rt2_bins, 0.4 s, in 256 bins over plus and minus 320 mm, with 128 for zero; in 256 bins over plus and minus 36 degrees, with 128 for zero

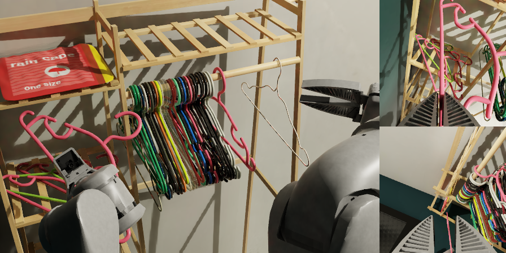R 333 -142 350, 82 57 3, 24 -30 -92, 37. L 479 319 186, 74 -18 -64, 1 -96 28, 8. Camera -220 573 824, 68 -50 -54, -59 -81 0

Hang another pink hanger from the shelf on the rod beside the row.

0 104 130 143 148 121 123 174 110 118 144 114 107 154 255
